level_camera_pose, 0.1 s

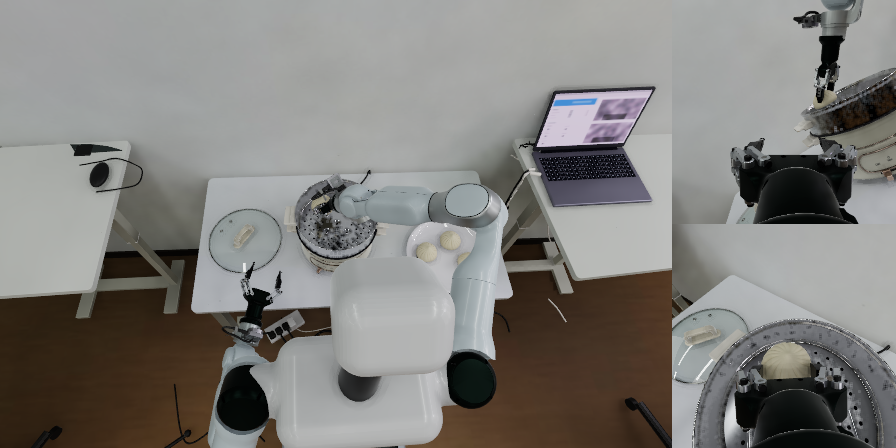R -47 1156 746, -36 81 46, 79 0 61, 70. L -223 1162 510, 18 -4 98, 88 45 -15, 83. Camera 1375, 0 87 50, 100 0 0
R488789436464581546579500561070 L444790377518496598588545485083

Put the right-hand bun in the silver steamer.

R487799436465582546579500561067
